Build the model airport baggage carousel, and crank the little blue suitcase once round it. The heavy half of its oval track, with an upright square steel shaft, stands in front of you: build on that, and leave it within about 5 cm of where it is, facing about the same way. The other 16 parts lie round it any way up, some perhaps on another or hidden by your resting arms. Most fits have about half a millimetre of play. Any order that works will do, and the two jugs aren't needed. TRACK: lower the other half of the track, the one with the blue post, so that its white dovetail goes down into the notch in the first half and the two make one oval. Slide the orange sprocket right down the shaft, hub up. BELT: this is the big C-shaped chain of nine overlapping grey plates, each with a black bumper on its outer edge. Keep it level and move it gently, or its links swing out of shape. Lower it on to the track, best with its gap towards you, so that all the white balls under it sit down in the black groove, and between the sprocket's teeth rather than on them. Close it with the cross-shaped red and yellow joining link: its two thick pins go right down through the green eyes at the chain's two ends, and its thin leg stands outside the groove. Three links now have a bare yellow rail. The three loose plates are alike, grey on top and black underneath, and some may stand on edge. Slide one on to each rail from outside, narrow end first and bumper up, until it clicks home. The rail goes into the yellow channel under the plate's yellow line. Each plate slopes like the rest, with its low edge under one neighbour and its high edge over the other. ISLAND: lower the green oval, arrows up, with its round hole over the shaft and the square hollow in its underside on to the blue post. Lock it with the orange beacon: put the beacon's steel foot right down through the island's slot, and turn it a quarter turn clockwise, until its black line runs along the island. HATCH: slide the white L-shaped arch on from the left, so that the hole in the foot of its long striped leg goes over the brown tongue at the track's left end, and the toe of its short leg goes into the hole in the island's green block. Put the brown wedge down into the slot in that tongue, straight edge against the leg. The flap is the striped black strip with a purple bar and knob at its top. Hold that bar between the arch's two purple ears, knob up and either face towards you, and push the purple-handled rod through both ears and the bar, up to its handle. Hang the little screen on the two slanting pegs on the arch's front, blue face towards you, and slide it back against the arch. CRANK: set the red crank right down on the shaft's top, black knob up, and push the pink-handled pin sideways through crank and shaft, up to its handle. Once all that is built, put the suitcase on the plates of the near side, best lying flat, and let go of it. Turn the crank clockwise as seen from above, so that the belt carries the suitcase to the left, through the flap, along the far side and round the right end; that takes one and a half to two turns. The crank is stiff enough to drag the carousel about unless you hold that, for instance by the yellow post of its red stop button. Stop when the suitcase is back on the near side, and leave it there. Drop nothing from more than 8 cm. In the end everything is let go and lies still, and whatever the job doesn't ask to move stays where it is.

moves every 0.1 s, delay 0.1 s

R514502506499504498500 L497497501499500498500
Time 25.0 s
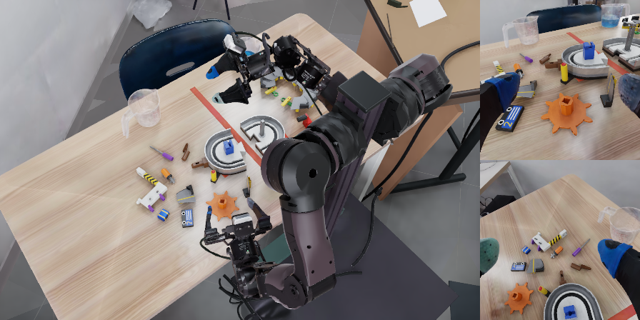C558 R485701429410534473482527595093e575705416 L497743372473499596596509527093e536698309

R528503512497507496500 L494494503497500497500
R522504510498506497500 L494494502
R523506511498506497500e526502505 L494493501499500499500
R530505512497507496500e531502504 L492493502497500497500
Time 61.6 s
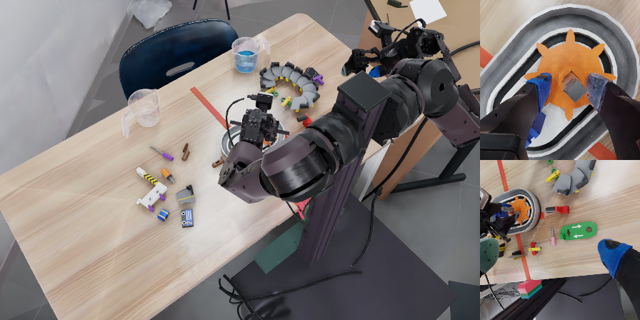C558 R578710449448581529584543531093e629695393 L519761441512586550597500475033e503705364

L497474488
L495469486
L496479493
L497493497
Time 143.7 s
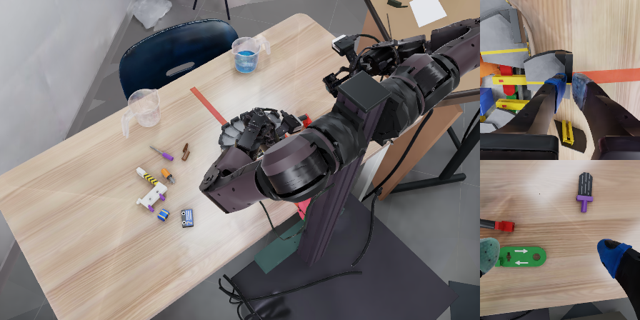C558 R574730462479586546584492553092e631660428 L530756415531594515554496416006e494701358

L499500502
L499500502
L499500503
L498500504
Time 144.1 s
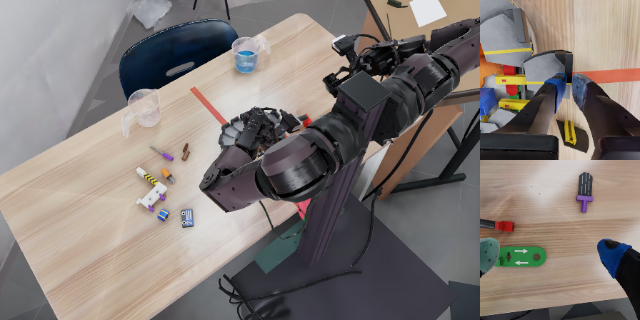C558 R574730462479586546584492553092e631660428 L529756416531594515554496416006e494701358

L498500504e497496505
L497500504e496495505
L498501502
hold
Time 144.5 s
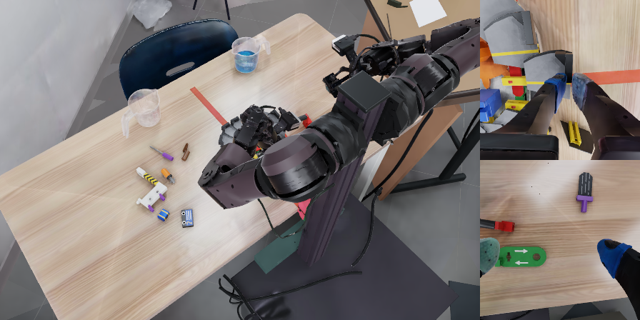C558 R574730462479586546584492553092e631660428 L528756418531594516554496416006e494700360

hold
hold
L498501502
L496500505
L495500507
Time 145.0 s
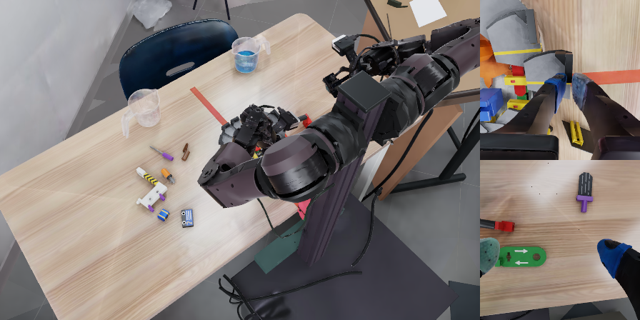C558 R574730462479586546584492553092e631660428 L527756418531594516555496416006e493699361

L495500508
L495500508
L495500508
L495500507
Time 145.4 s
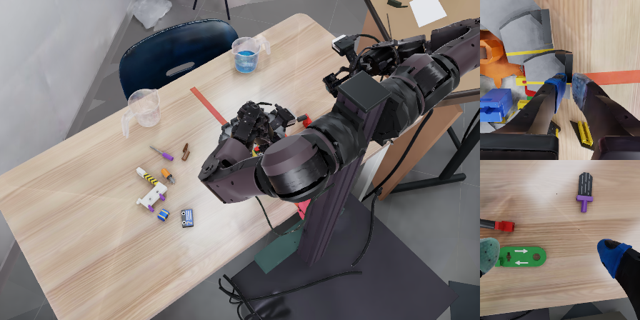C558 R574730462479586546584492553092e631660428 L526756421531594516554496416006e494699363

L496500507
L497500505
L497500504
L497500505
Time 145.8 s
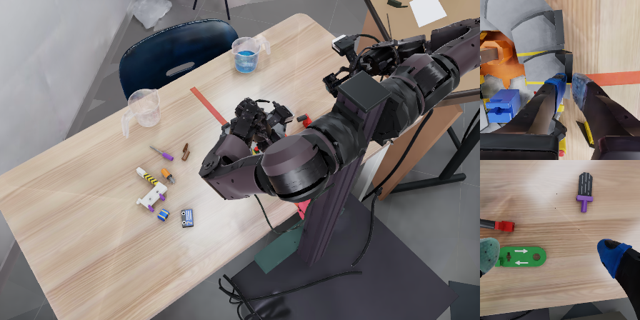C558 R574730462479586546584492553092e631660428 L525756423532594515554495416006e494698365

L496500506
L496500505
L497500502e498495505
L498500502e498496504
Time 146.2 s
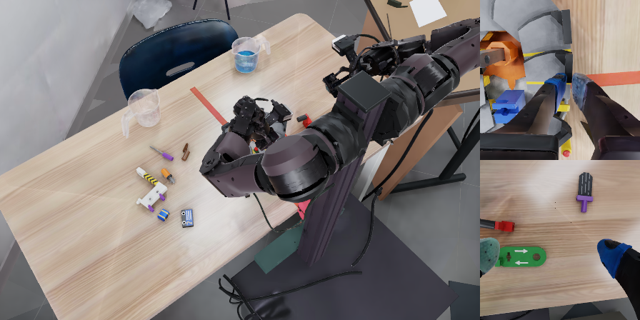C558 R574730462479586546584492553092e631660428 L524756425532593515554495416006e494698366

L497500502
L498500502
L498500502
L498500502
L498500502
L498500501
L498500501
L498500502
L499500502
L498500502
L498500501
L499500499
L500500498
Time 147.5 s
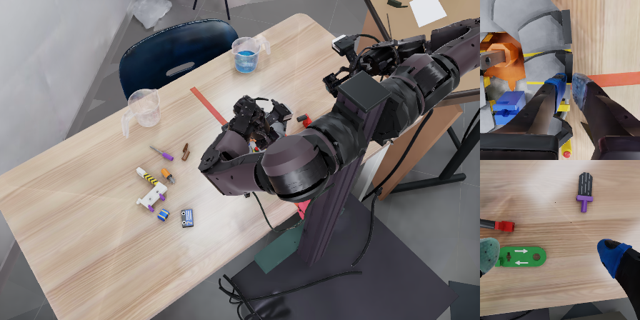C558 R574730462479586546584492553092e631660428 L524756425532593515554495416006e494697366

L500500498499499501514
L500500498499500501512
L501500498499501500508
L502500497
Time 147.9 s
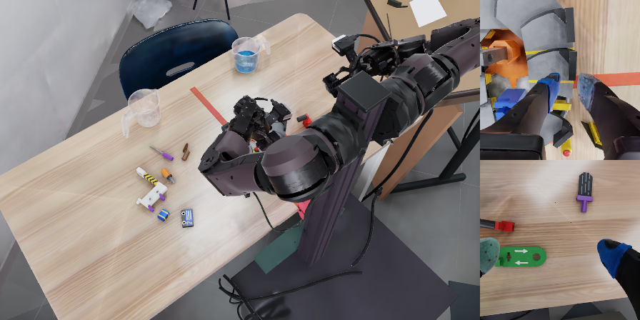C558 R574730462479586546584492553092e631660428 L524756425531594516555496417017e493697366

L502500497
L502500497
L500495497
L498490496
L494484498
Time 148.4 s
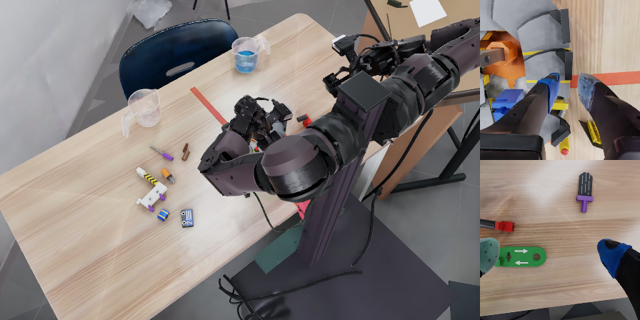C558 R574730462479586546584492553092e631660428 L524754424532594515554495416017e493696366

L492481497
L493477498
L493475498
L495484500
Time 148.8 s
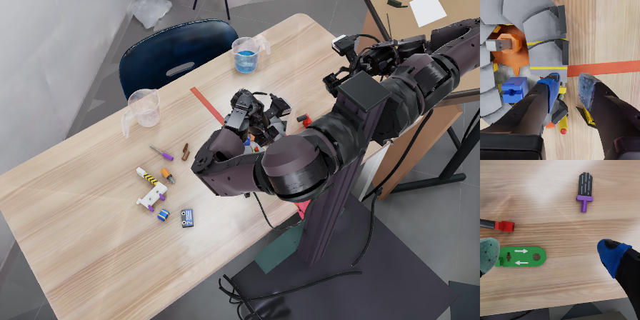C558 R574730462479586546584492553092e631660428 L522746423532594514554494416017e490694364

L497494500
L498499499
hold
hold
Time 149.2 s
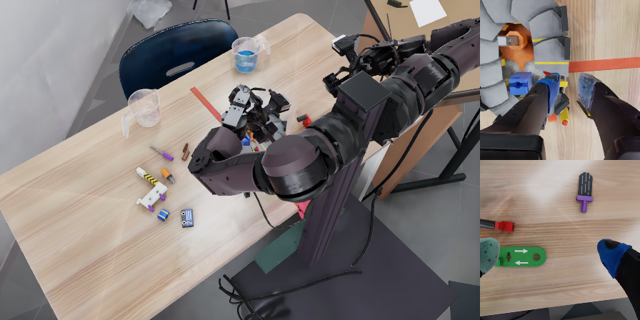C558 R574730462479586546584492553092e631660428 L521744423531594515554495416017e488693362

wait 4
L498502495501494500507
L496503489502489499506
L495507481502485499500
L494508479502483499500
L495509477502483498500
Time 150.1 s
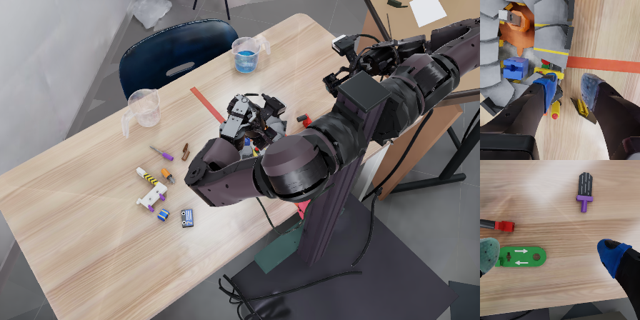C558 R574730462479586546584492553092e631660428 L519745418527593525571498429023e487695354

L495509477502482499500
L495509476502482499500
L496508476502483498500
L495508476501483498500
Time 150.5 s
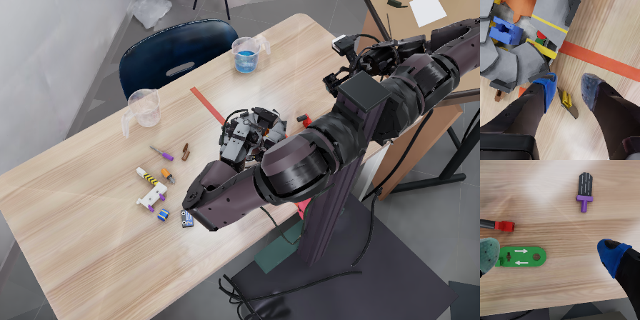C558 R574730462479586546584492553092e631660428 L516747410520591536587500451023e487696342

L495508476501483499500
L495508477502482499500
L496508476502482498500
L496509475502483498500
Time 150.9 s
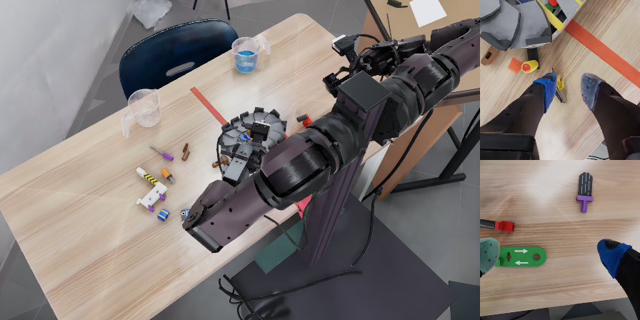C558 R574730462479586546584492553092e631660428 L513750401509589545598500480023e489695330

L496508477501484499500e510498474
L499506483500490499500e509500483
L501505487501492498500
L499505488501491499500
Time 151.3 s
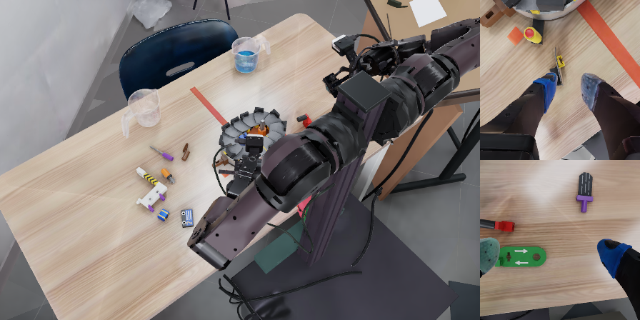C558 R574730462479586546584492553092e631660428 L511751396503588548600500494023e492694324

L499505488500491500500
L500504490501493499500
L501502494501497499500
L500502493500497500500
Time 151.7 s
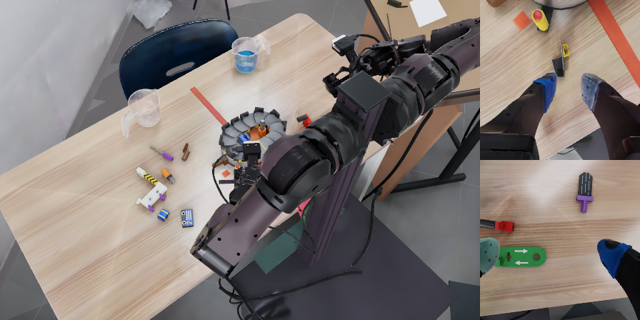C558 R574730462479586546584492553092e631660428 L510753392498587549600500504023e493693320

L499502493501495500500
L499503492500494499500
L499503492500495499500
L501501496
